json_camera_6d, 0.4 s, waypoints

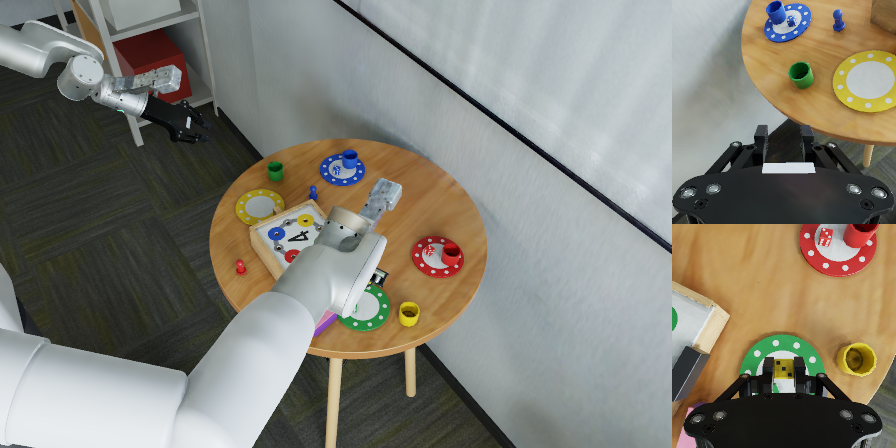R 58 93 1004, 23 26 94, 86 39 -32, 15. L -287 -200 1188, 72 27 63, -4 93 -36, 26. Camera 911, 2 -66 -75
{"right": {"position": [0.058, 0.093, 1.004], "rotation": [0.449, -0.883, 0.137, 0.865, 0.390, -0.316], "gripper": 0.015}, "left": {"position": [-0.287, -0.200, 1.188], "rotation": [0.690, -0.233, -0.685, -0.040, 0.933, -0.358], "gripper": 0.026}}

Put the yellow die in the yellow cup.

{"right": {"position": [0.102, 0.113, 0.998], "rotation": [0.496, -0.861, 0.111, 0.828, 0.432, -0.358], "gripper": 0.009}, "left": {"position": [-0.287, -0.200, 1.189], "rotation": [0.691, -0.232, -0.685, -0.041, 0.933, -0.357], "gripper": 0.027}}
